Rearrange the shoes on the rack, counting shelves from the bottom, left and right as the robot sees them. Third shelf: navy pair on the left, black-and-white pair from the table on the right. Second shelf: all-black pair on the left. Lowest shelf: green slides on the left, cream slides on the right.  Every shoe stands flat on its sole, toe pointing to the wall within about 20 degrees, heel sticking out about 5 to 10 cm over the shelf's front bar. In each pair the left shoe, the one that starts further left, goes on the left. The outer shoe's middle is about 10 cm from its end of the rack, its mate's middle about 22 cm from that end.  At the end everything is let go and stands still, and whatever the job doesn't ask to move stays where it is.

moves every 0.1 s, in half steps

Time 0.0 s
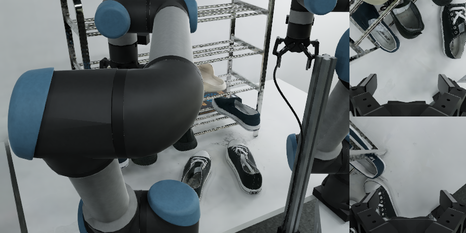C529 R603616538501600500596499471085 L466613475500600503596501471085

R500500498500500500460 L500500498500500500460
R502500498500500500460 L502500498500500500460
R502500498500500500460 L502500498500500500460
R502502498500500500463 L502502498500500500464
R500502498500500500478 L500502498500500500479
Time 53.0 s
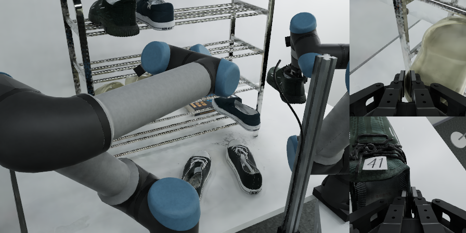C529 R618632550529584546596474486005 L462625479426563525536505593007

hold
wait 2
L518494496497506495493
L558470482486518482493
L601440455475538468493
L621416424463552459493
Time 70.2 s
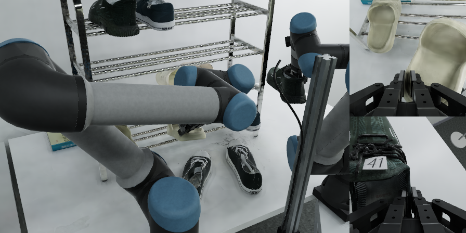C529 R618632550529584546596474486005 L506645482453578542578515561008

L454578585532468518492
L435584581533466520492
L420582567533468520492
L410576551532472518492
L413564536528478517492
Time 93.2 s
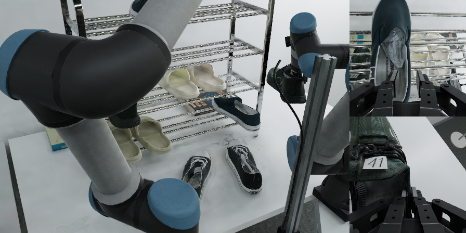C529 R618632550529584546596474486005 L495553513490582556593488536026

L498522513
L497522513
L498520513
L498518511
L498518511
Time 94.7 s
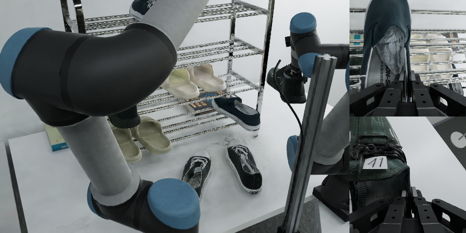C529 R618632550529584546596474486005 L495560518490582556593487535006

L498502500500500500494
L498502500500500500494
L498502500500500502494
hold
hold
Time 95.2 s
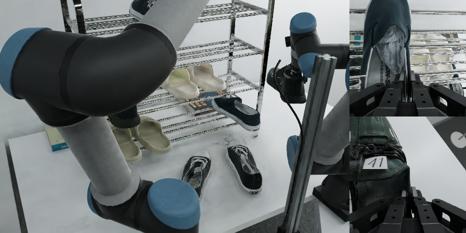C529 R618632550529584546596474486005 L495560518490582556593487535006

hold
hold
L500488498
L500476498
L500478500
L500490500
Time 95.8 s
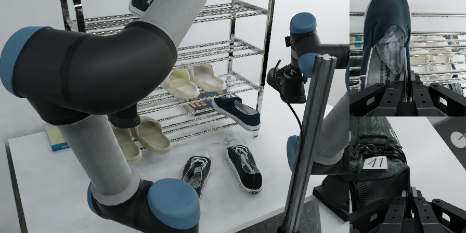C529 R618632550529584546596474486005 L495557518490582556593488535006

hold
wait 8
L508494480500508498494
L530486429503530493494
L553482361507556486494
L567486309513578483494
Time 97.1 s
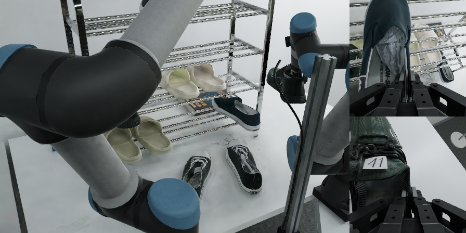C529 R618632550529584546596474486005 L501555502507581558597482514006

L562496293517584482494
L548504315518578486494
L529508372514554491494
L512506440507526496494
L503504487502506500494
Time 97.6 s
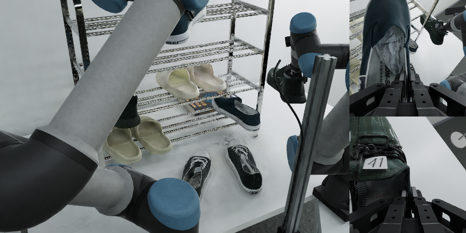C529 R618632550529584546596474486005 L508555472539573556592475469006

hold
hold
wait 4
L504562507483498506494
L498668513450492514494
L493712507436488517494
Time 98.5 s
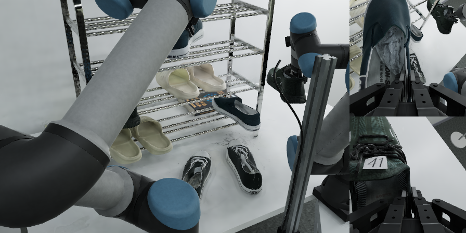C529 R618632550529584546596474486005 L509572473533583544594475476006

L492640502457490511494
L498544498486496503494
hold
hold
hold
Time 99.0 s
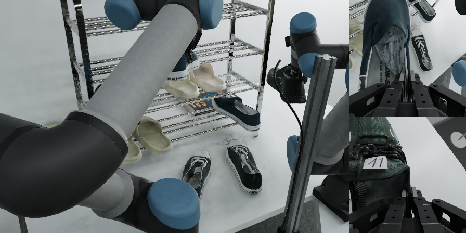C529 R618632550529584546596474486005 L508583473530589534595475482006

hold
L492502510502496502494
L468508541507484503494
L431516581513466505494
L390526612518450507494
L354532617520440508494
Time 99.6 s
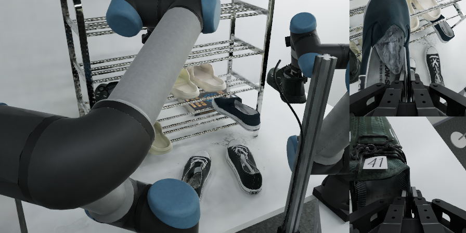C529 R618632550529584546596474486005 L494586488518586547598479502006

L329538604518438511494
L326536578517442511494
L347532551514452509494
L395522527509468506494
L451512510505486503494
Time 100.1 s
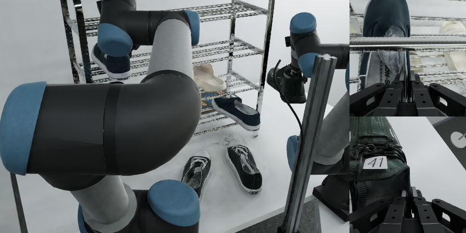C529 R618632550529584546596474486005 L463592502492581559592483535006

L488504500
L500502500
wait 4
L498512498
L498522498502500498494
L498520498502500498515
